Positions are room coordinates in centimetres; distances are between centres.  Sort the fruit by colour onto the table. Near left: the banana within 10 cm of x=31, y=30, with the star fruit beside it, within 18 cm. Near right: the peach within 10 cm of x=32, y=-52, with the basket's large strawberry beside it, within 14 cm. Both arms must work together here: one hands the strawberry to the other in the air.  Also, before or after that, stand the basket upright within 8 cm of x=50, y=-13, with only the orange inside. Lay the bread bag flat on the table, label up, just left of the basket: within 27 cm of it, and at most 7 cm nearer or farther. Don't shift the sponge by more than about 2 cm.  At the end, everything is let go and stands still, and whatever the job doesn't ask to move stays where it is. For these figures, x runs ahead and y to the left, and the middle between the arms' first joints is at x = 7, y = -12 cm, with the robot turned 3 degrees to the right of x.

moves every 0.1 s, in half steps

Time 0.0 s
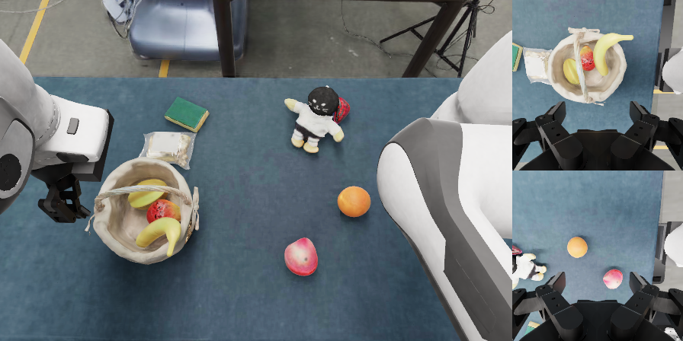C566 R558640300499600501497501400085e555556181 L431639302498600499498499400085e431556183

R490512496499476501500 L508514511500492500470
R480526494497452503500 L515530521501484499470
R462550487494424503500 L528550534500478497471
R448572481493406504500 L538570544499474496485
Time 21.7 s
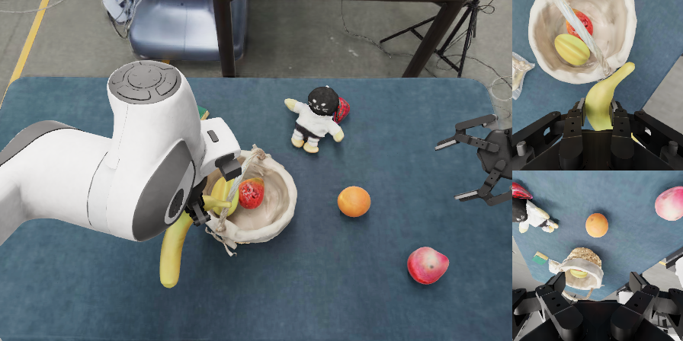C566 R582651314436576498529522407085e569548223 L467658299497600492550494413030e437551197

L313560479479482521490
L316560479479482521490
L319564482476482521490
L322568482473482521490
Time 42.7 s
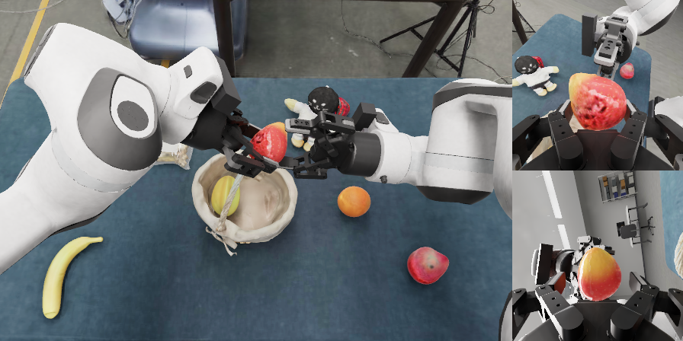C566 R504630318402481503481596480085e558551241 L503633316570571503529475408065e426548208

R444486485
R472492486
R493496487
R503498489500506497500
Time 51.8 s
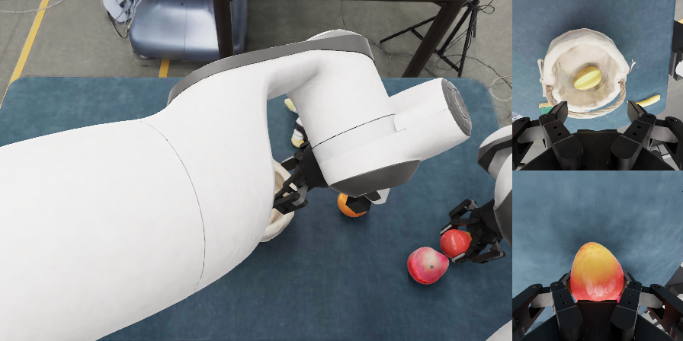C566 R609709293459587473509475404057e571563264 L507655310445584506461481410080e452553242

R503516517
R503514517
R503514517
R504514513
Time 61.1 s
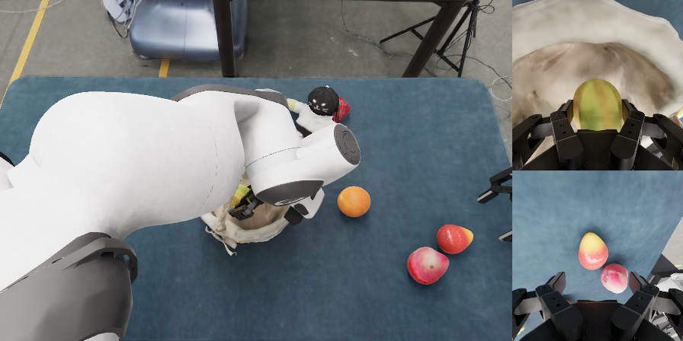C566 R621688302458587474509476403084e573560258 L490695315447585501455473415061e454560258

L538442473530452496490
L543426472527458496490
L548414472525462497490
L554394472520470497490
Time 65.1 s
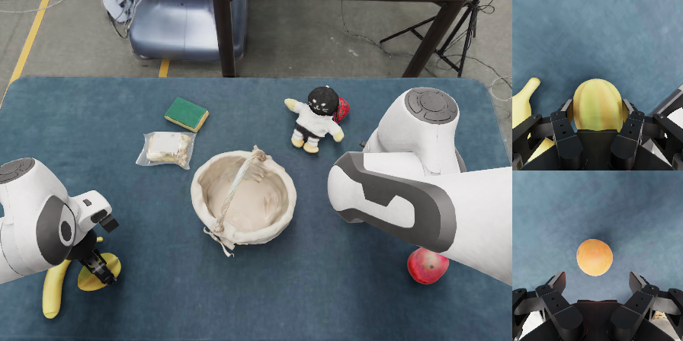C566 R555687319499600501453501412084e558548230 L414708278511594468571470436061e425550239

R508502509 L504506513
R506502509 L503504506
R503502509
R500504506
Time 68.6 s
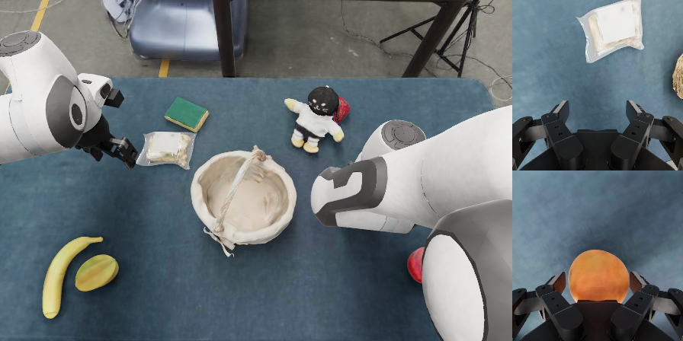C566 R556711320500600501453501412084e552556255 L421684338507599492596491474076e429552248

L537548702508454514500
L534546685507460513500
L531544671507464513500
L525542642504472510500
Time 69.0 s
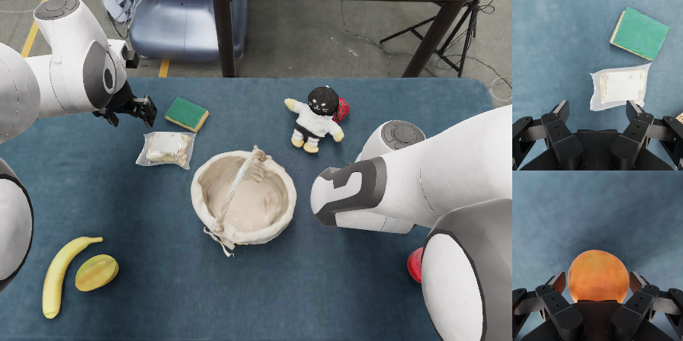C566 R556711320500600501453501412084e552556255 L426687363504600499600496494076e432560264

L518540620501480510500
L509534581500488508500
L503530548497492508500
L500524523496496507500
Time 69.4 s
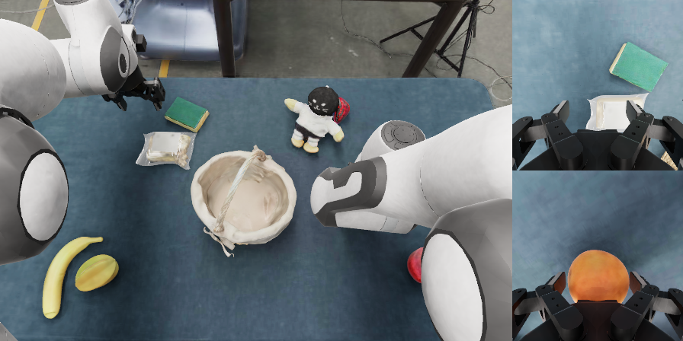C566 R556711320500600501453501412084e552556255 L428689374502600502600498499076e433565272

L499520510494496506500
L499518507494496506500
L500518508494498506500
L501518510497498506500
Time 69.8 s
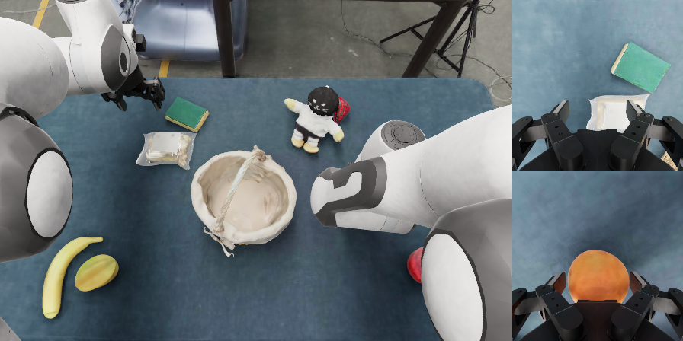C566 R556711320500600501453501412084e552556255 L428690375501600500600499501076e434566273

L501516510
L500512506
L496506501
L494500500
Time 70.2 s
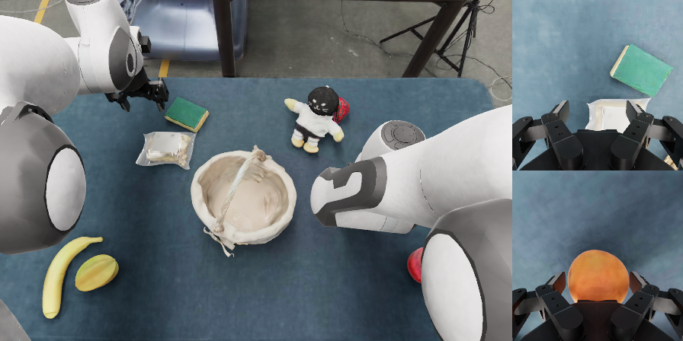C566 R556711320500600501453501412084e552556255 L428692376500600499600500501076e435568275

L493494499
L496494499
L499494496
L501496496
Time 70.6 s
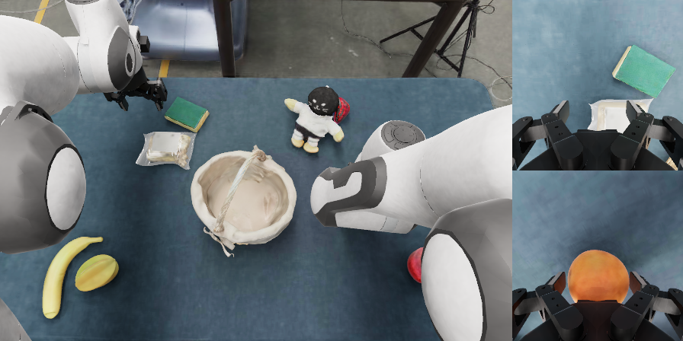C566 R556711320500600501453501412084e552556255 L428692376499600500600501501076e435568275

L501496496
L501496496
L501496496
L501496496
L501496496
L500498494
L501500493
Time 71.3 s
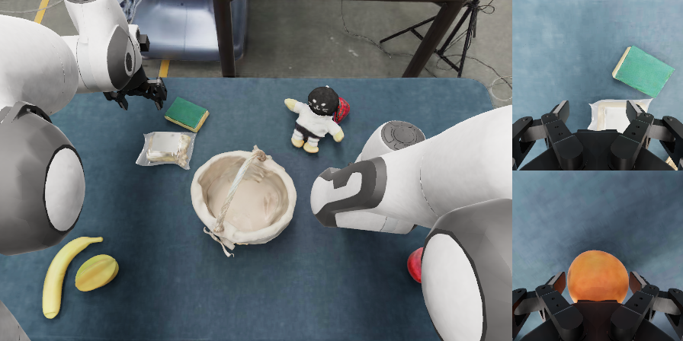C566 R556711320500600501453501412084e552556255 L428691376499600500600501501076e435568275

L500502494
L501502496
hold
hold
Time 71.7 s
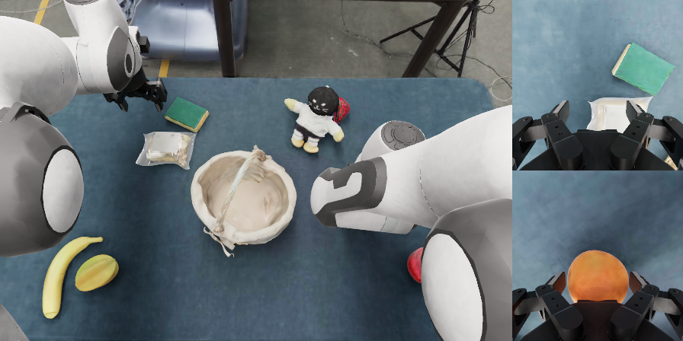C566 R556711320500600501453501412084e552556255 L428692375499600499600501501076e435568274

R500498500500500500460
R500498500500500500460
R500498500500500500460
R500498500499500501460
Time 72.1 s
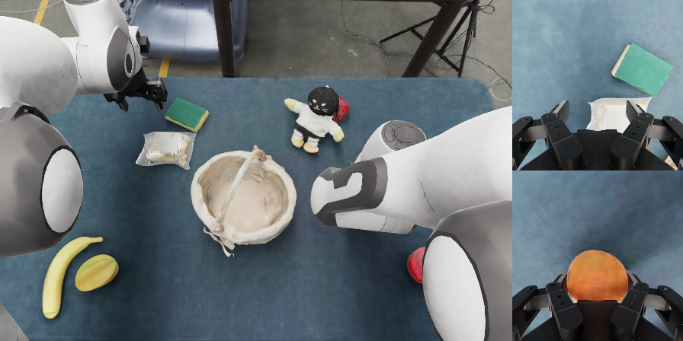C566 R556711320500600501453501412068e552556255 L428692375499600500600501501076e435568274

R500502500499500501460
R500502500499498501460
R500502500497498500460
hold
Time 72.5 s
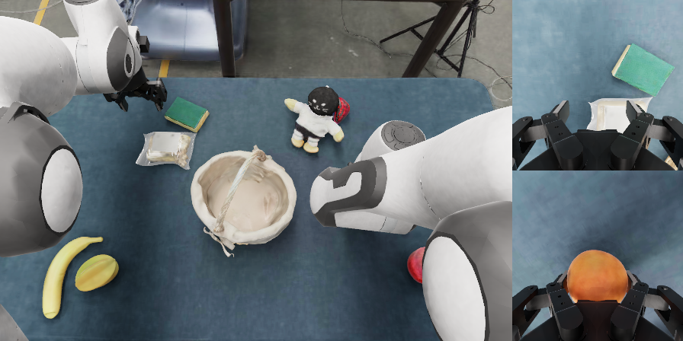C566 R556711320500600501453501412068e552556255 L428692376500600500600500501076e435568274

hold
hold
hold
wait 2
R503500503
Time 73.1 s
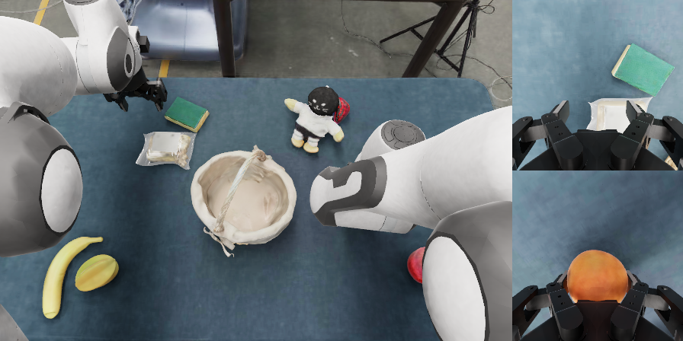C566 R556711319500600500453500412068e552556255 L428692375500600500600500501076e435568274

R504500501
R504500501
R506500503
R504500501
R503500503
R503500503
hold
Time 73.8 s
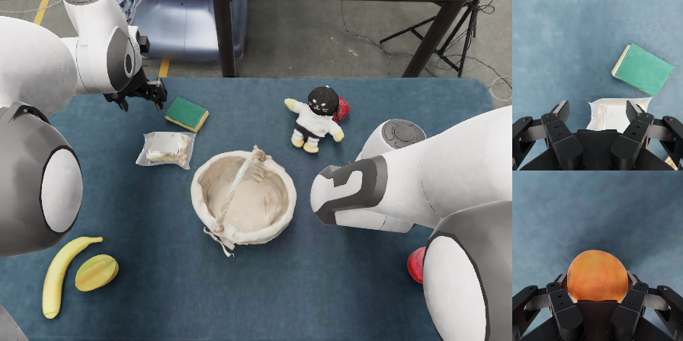C566 R556711319500600500453500412068e552556255 L428692376500600500600500501076e435568274

hold
R501478501 L501524501500500500460
R501454501 L501548501500500500460
R497414500501502501490 L503572503499500499460
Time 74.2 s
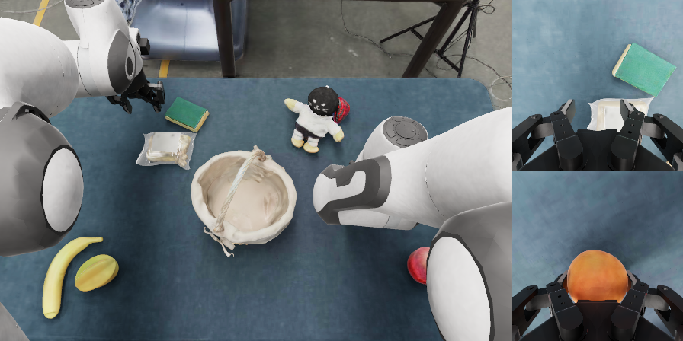C566 R557709320501600499455500411068e553555252 L428694375499600500600501501054e435568275

R489378497504504504490 L504590504499500499474
R459348490507502510490 L507598507499500499488
R434334481508500514490 L510598507
R398344468511498520490 L527574504
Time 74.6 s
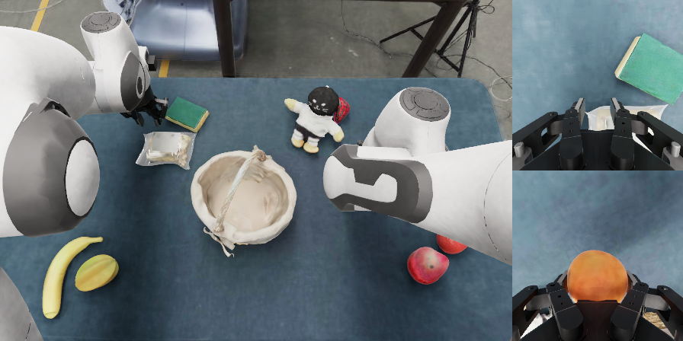C566 R554689322497600500456499410068e556549236 L428707374498600500600502500035e436573280

R374364455513496524490 L542552500
R352388447513496527490 L551526489
R339406442511498528490 L554510478
R341416444510498530490 L539502451
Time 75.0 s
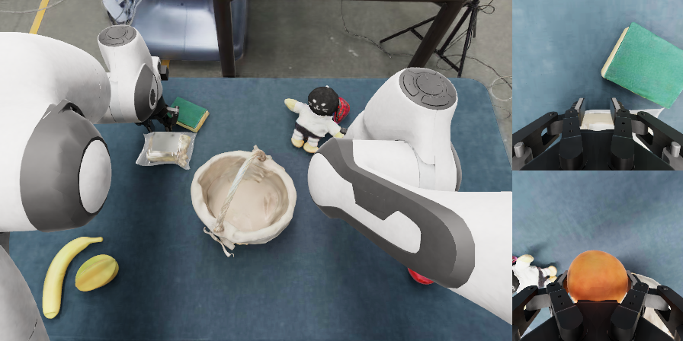C566 R535671318487599506460500408068e561547216 L435712372499600500600501500035e437575281

R346420447508498528490 L525498428
R362428451508498526490 L512492410
R376434454507500524490 L504488398
R397446458504502518490 L502486394
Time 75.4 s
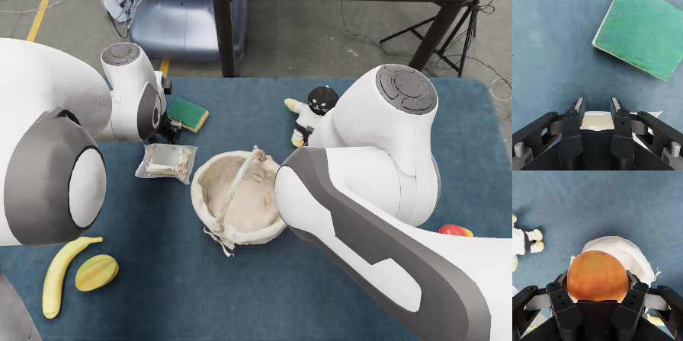C566 R516659314477597510463501407068e564548207 L436713361499600500600501500035e438571277

R414456461501502516490 L502486394
R441474468500504511490 L504488395
R461486477499504510490 L505488397
R473494481499506510490 L505490400
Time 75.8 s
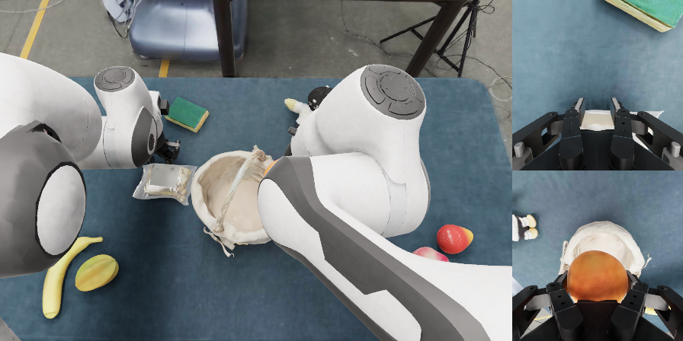C566 R510655312474596511464501407068e565549204 L436713347499600500600501499035e437565270

R480498483497506508490 L505490400
R480498483497506508490 L503482410
R480498483497504508490 L501472421
R482498484499504507490 L496432459
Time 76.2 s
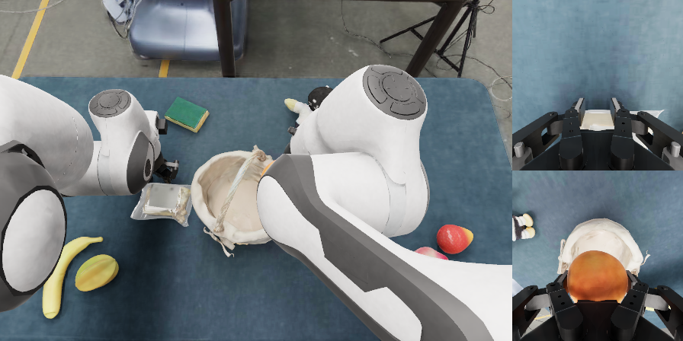C566 R509655312472595511462500407068e565549204 L437712335499600499600501499035e437561265

R489498486 L492394494
R496500490 L482352496
R500500494 L470322484
L462308464
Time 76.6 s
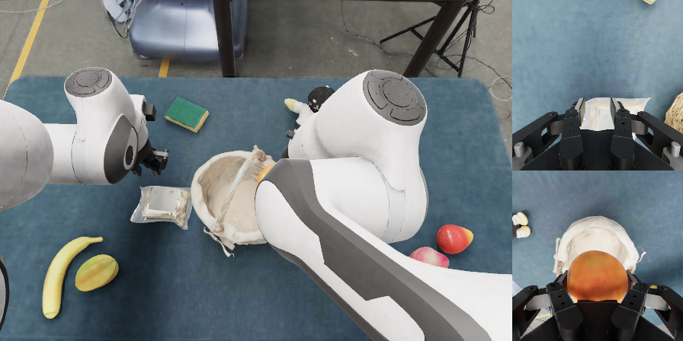C566 R507655310471595510462498408068e566549202 L434693334499600500600501500035e433553248

L461304449
L461310438
R500502506 L461318435
R500502506 L462336442
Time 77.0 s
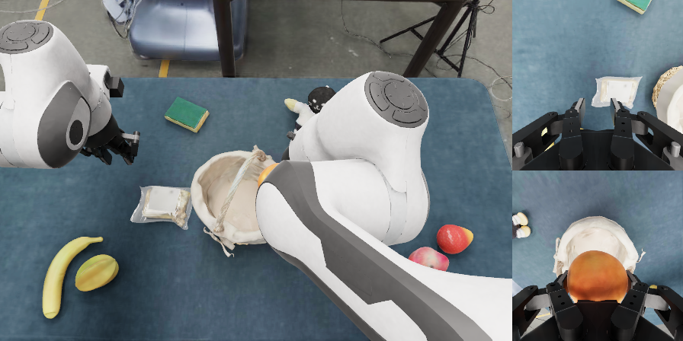C566 R507655309470595511461498408068e566549202 L427664328499600500600501500035e427548222

R501502504 L464354449
L471382459
L476404470
L486440483
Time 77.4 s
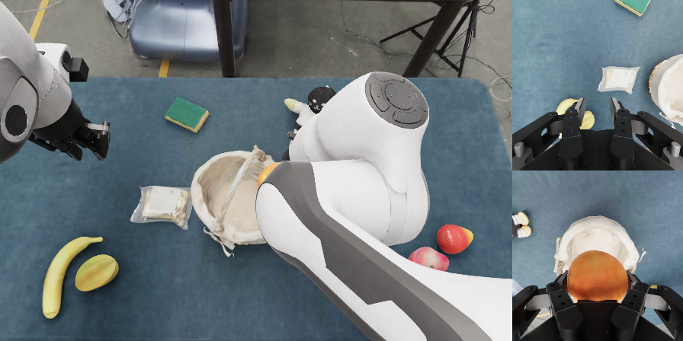C566 R507655310470595511461499408068e566549202 L423647322499600501600501502035e424549206

L493468493
L497488497
L499496499496504499500
L499498499496504499500
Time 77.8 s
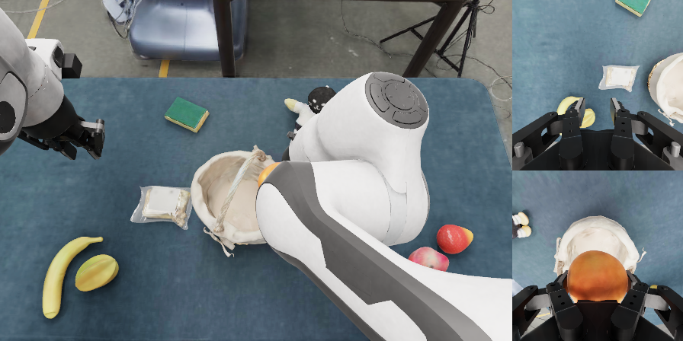C566 R507655310470595511461499408068e566549202 L422644320499600501600501502035e424549203

L499496501
L499496504
L500498506
L500500506
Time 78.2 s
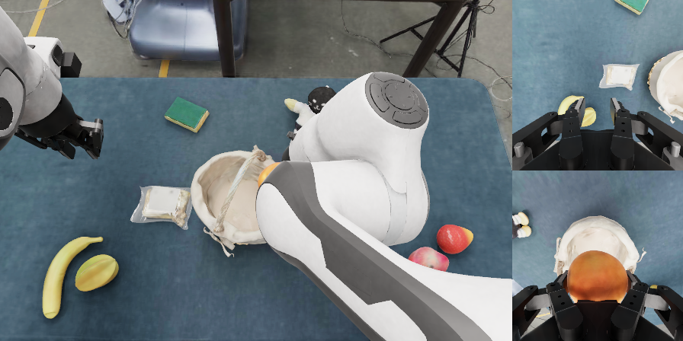C566 R507655310470595511461499408068e566549202 L422643320499600500600501501035e424549204

L501504504
L500504503
L501504501
hold
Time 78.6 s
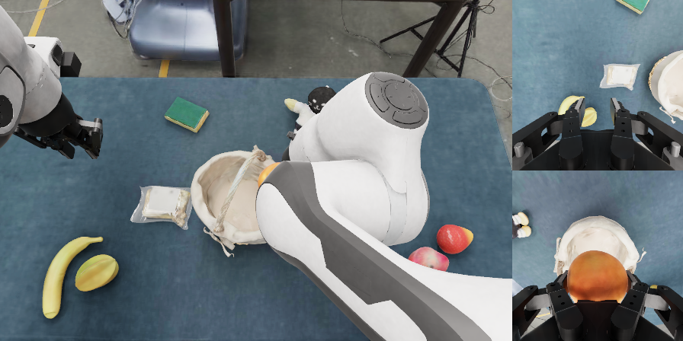C566 R507655310470595511461499408068e566549202 L422644321499600500600501501035e424549205

L504500501
L506498500
L506498500
L506498500
L506498500
L506498500
L506500500
L504500499
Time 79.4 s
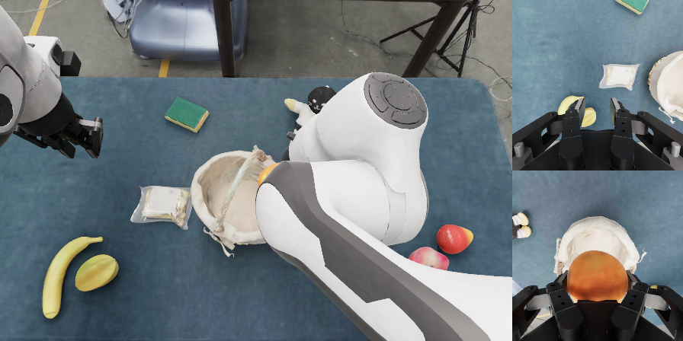C566 R507655310471595511461499408068e566549202 L422644321500600500600500501035e424549205

hold
hold
R489524500500498497490
R479548498
R469570503
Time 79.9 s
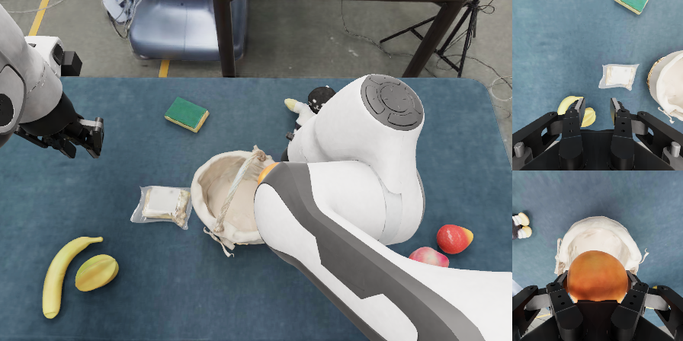C566 R507657311471595512461499408068e564549205 L422644321500600500600500501035e424549205

R459586504499498496490
R456590507
R456588510497498497490
R457582511
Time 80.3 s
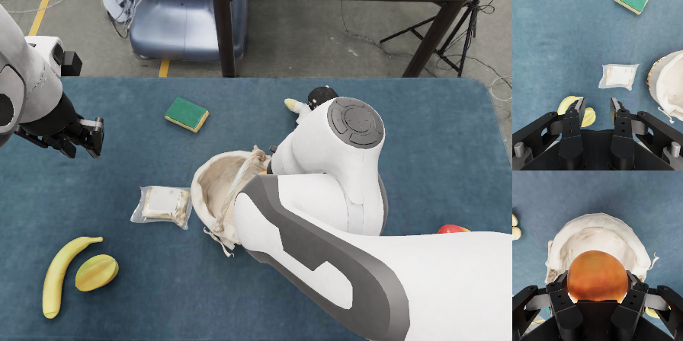C566 R502670312473596511460499408068e558547216 L422644321500600500600500501035e424549205

R457578514
R459574515499498499490
R459574518
R460576517500500500490
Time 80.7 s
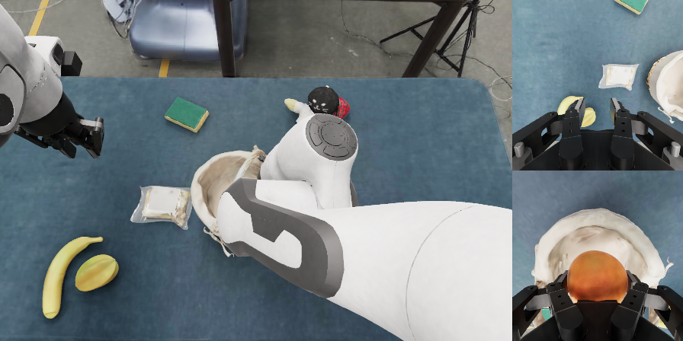C566 R498682313473596511459499409068e551548227 L422644321500600500600500501035e424549205

R462578515
R463574514
R465570512
R466564514500498500490
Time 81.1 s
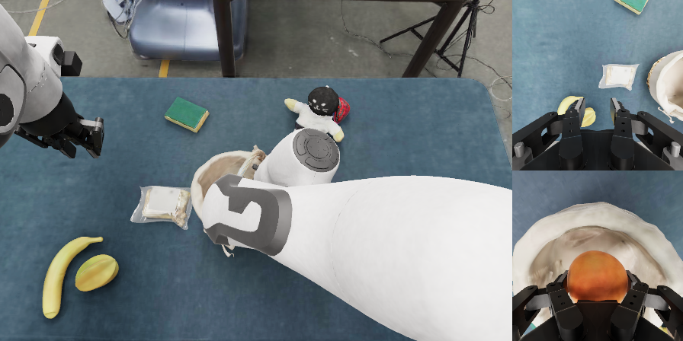C566 R496692314473596511458499409068e543550237 L422644321500600500600500501035e424549205

R467560513
R469558514
R470558513
R474540511
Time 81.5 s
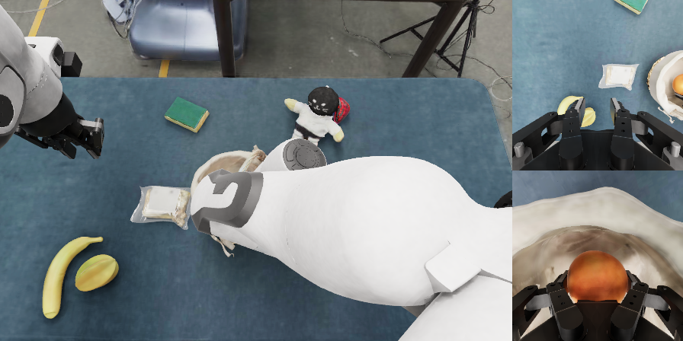C566 R493702315474596510458498409068e535555245 L422644321500600500600500501035e424549205

R480522511
R483506511
R486494511
R486490508
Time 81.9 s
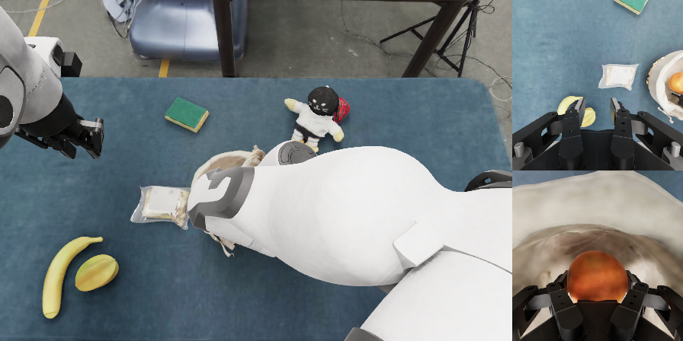C566 R493705315475596510458498409068e533557249 L422644321500600500600500501035e424549204

R486490506
R487492504
R491494503
R497496500
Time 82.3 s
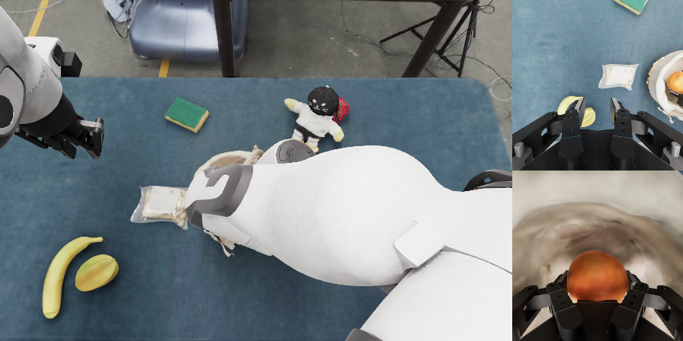C566 R491704316473596511459499409068e533557249 L422644321500600500600500501035e424549204

hold
hold
hold
hold
hold
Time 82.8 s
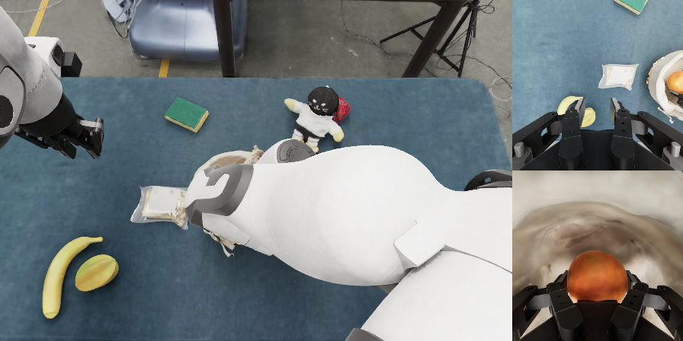C566 R491704316473596511459499409068e533557249 L422644321500600500600500501035e424549204

R501498499499502499514
R501498499499502499511
R501498499499502499511
R501498499499502499506
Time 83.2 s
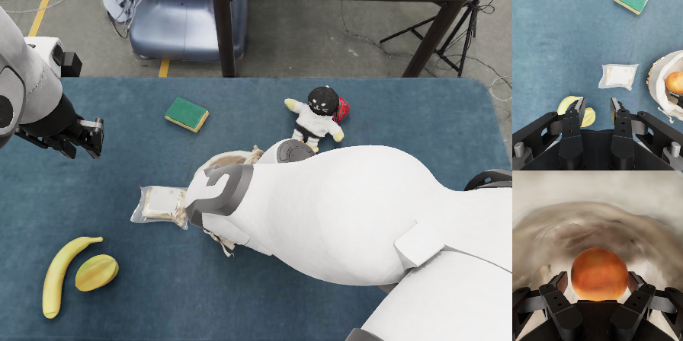C566 R491704316473596511459499409079e533557249 L422644321500600500600500501035e424549204

hold
hold
hold
hold
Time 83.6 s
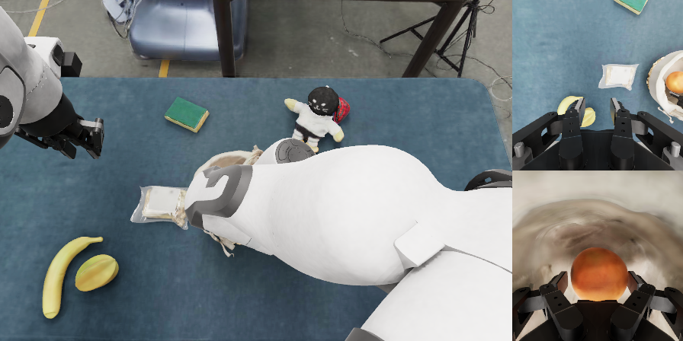C566 R491704316474596511458499409079e533557249 L422644321500600500600500501035e424549204

hold
R501500496
R500500494
R501500496
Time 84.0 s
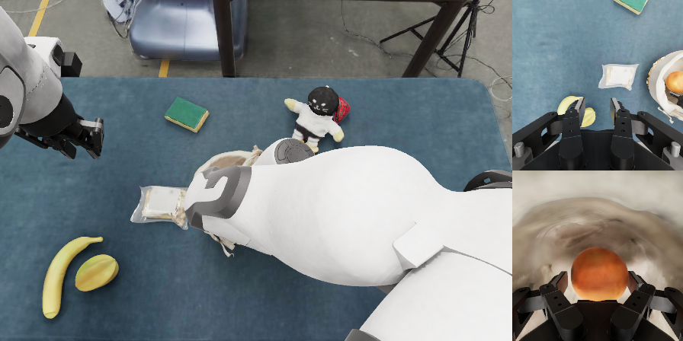C566 R491704316474596511458499409079e533556248 L422644321500600500600500501035e424549204

R501500496
R501500496
hold
R507478493
R511458492
R517438489
R520426486
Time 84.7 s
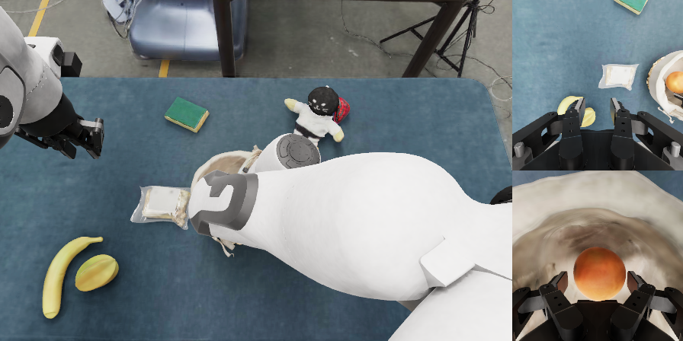C566 R492699316475596510458499409079e536554244 L422644321500600500600500501035e424549204

R521420482501502504500
R523420480
R526422480
R524426482
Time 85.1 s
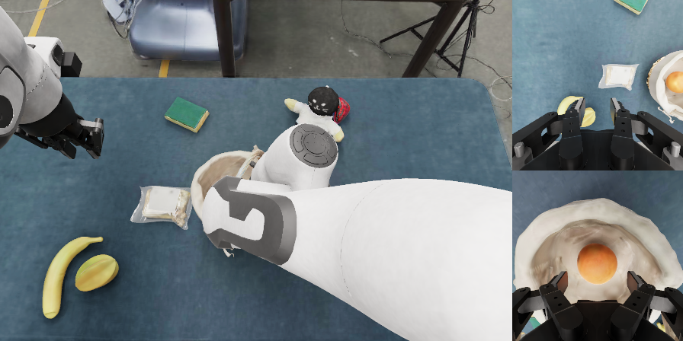C566 R495688313474596510458498409079e545550234 L422644321500600500600500501035e424549204

R527426485
R528428489
R531426492
R533426493
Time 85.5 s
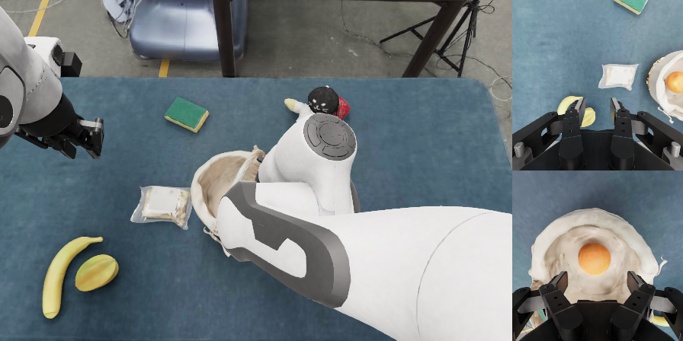C566 R499678311473596510458497409079e554547223 L422644321500600500600500501035e424549204

R533426493501498501500
R531426492
R530422493504494501500
R530420496506494500500
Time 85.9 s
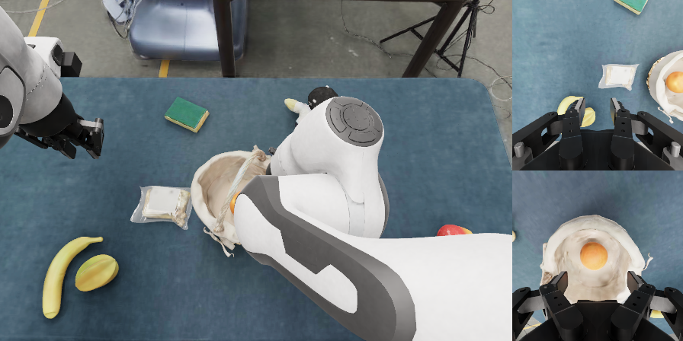C566 R503667309473596509460497408079e561548212 L422644321500600500600500501035e424549204

R545414495504494493500
R562408495501498487500
R602418492497500480500
R633426492495500475500
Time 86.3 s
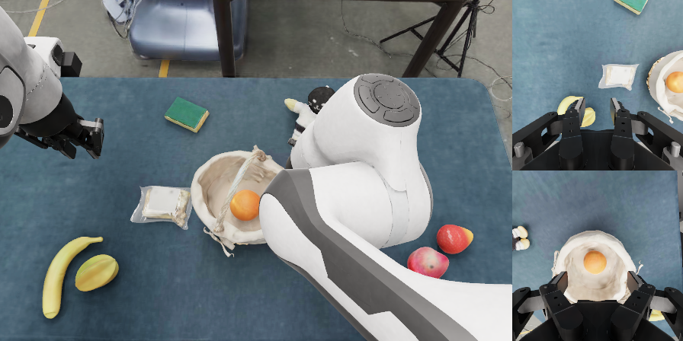C566 R514656306479598506462498408079e566550200 L422644321500600500600500501035e424549204

R656438493495502472500
R663446494495502472500
R649452497496500476500
R633456498494498480500
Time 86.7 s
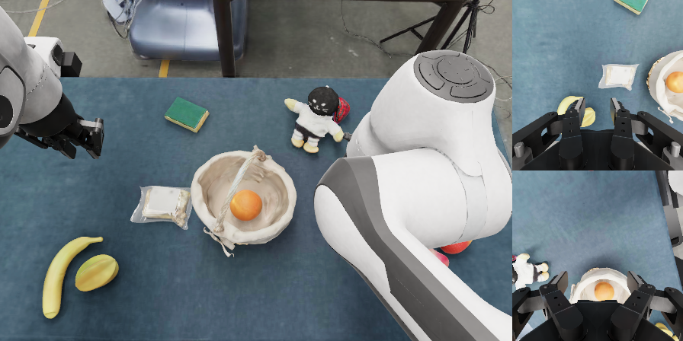C566 R538650303494600502459500409079e566553189 L422644321500600500600500501035e424549204

R607462501497496486500
R589466505499494490500
R554474509500494494500
R528480512500494497500
